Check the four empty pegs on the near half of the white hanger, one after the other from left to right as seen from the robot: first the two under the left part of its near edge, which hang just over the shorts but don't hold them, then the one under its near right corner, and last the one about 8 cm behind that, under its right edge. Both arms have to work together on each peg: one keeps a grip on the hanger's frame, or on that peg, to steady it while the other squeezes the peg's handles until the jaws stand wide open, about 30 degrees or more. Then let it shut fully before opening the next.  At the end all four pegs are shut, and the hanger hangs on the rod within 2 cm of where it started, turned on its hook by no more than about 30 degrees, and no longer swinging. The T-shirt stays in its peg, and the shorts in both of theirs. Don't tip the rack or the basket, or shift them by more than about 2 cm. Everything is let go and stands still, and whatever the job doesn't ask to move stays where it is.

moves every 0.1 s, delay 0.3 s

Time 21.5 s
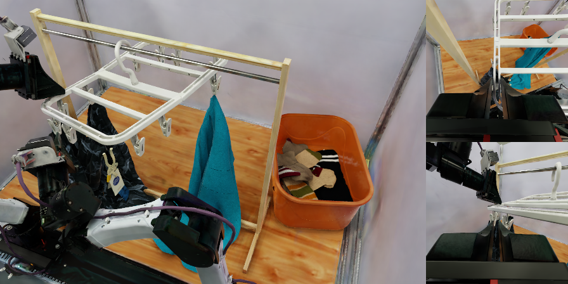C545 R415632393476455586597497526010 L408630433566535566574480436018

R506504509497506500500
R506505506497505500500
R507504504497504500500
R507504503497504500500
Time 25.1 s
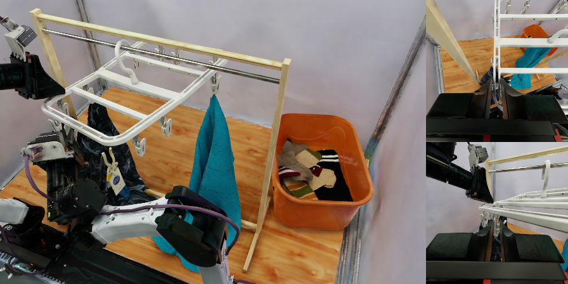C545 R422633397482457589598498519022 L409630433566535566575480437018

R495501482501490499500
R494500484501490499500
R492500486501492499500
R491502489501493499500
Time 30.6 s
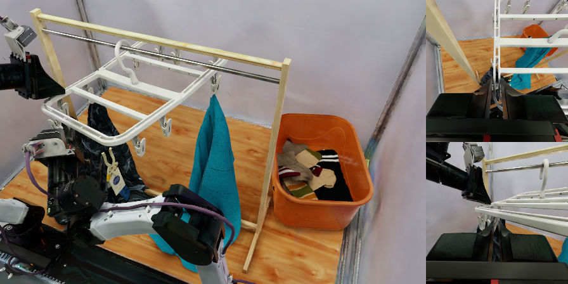C545 R422633399485457589599498516009 L409630433566535566575480437018

R505497485500492501521
R501496485501492501521
R497500485501491499515
R495501484501491498500
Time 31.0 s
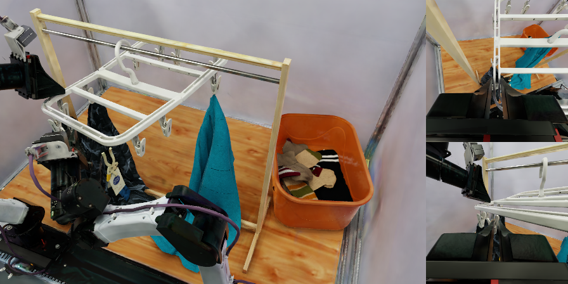C545 R424633398483457589598499518014 L409630433566535566575480437018

R494501484501490498500
R495499484501490499500
R496498486502491499500
R496498489502493499500
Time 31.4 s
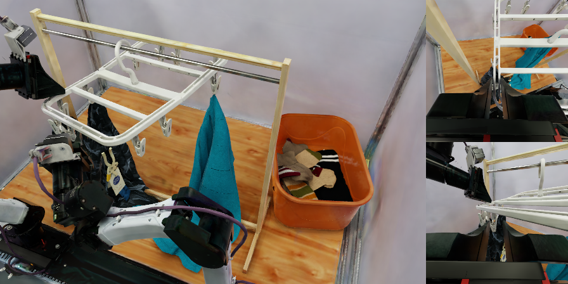C545 R424634395480458588598499522030 L409630433566535566575480437018

R496499492502494498500
R496500493502494498500
R496500493502494498500
R496500493501495498500
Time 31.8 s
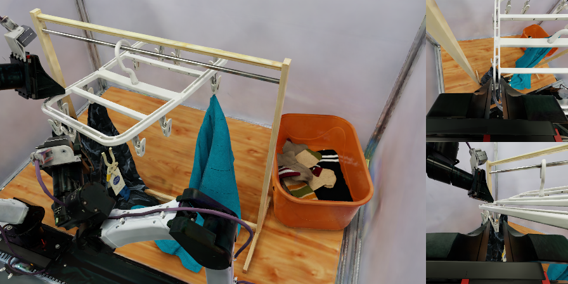C545 R424633393478458588597500524030 L409630433566535566575480437018

R497499494501496499500
R498498495501497500500
R499500498
hold
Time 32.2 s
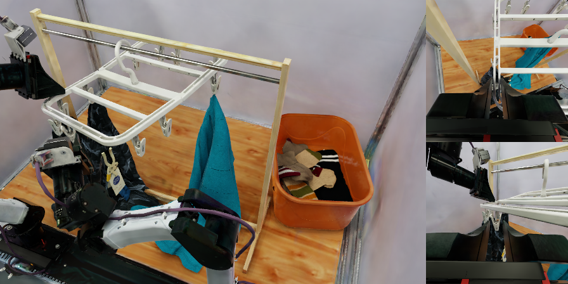C545 R423633392475457587596499527030 L409630433566535566575480437018

hold
hold
hold
R500500507500504500515
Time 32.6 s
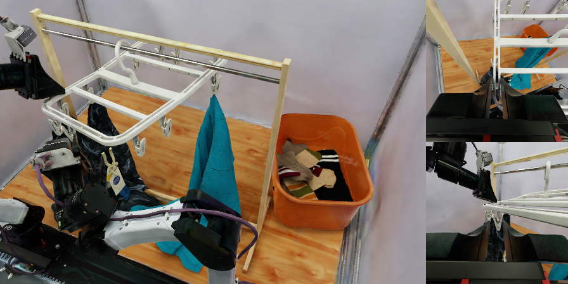C545 R423633391473457586596498529030 L409630433566535566575480437018

R499500513500508500515
R498500517500510500511
R498500517499510500500
R502501518499510501500
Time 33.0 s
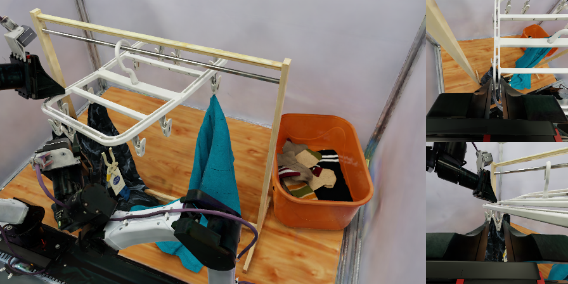C545 R422633391473457586596498529038 L409630433566535566575480437018

R506499518499511502500
R506497518499511503500
R505499518498511502500
R505501518498511501500
